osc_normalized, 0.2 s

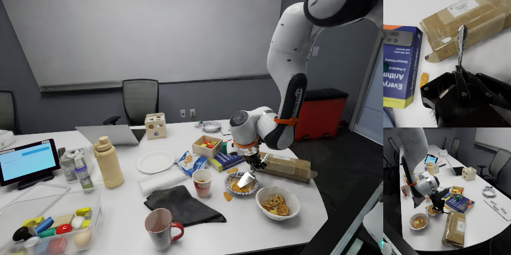R 461 -28 66, 6 -45 -89, -100 0 -7, 7. Camera 18 590 630, 77 -48 -42, -56 -83 -7

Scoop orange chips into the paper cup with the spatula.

[-0.002, 0.016, -0.006, 0.016, -0.011, 0.001, 0.99]
